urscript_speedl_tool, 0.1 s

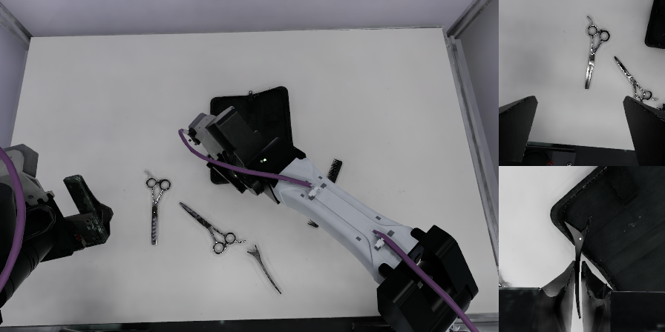R -34 700 196, -40 88 27, 61 3 79, 5. L -270 526 78, -2 76 65, 97 -14 20, 87. Camera 761, 0 96 29, 100 0 0

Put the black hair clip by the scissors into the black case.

speedl(in_tool([0.007, 0.039, 0.017, -0.39, -0.01, 0.58]), a=5) # right
rq_move(255) # right
speedl(in_tool([0.000, 0.000, 0.000, 0.00, 0.00, 0.00]), a=5) # left
rq_move(0) # left
